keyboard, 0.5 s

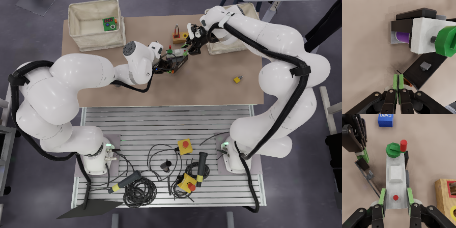R 71 990 658, -69 71 -14, -19 0 98, 39. L -16 1032 556, 49 86 15, 83 -51 23, 0. Camera 1069, -1 96 28, 100 1 0

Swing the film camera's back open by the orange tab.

R> w1 x39 L> d45 s32 q11
